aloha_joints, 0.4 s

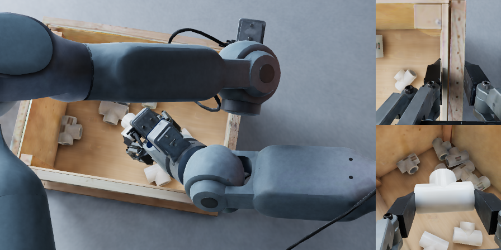R joints -19 71 -65 97 72 -27 41, 384 164 197, 45 47 -76, 74 -67 2, 60. L joints 159 76 -92 -90 -151 9 -55, 458 -38 232, 23 -6 -97, -16 -99 2, 20. Camera 131 63 1330, 22 0 -98, 0 -100 0
[2.772, 1.333, -1.605, -1.566, -2.639, 0.155, -0.967, 0.20, -0.331, 1.232, -1.135, 1.699, 1.261, -0.464, 0.723, 0.59]

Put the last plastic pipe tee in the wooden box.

[2.787, 1.375, -1.600, -1.528, -2.643, 0.152, -0.987, 0.00, -0.322, 1.307, -1.173, 1.517, 1.297, -0.455, 0.637, 0.19]
